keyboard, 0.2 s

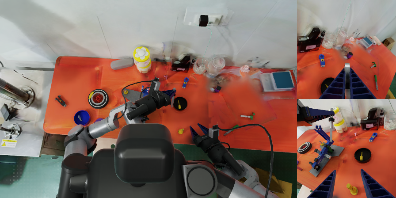R 241 1030 187, -43 39 82, 90 30 33, 50. L 135 986 366, 78 28 56, 62 -50 -60, 10. Camera 1244, 0 95 31, 100 0 0

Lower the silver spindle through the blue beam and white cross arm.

L> d5 x10
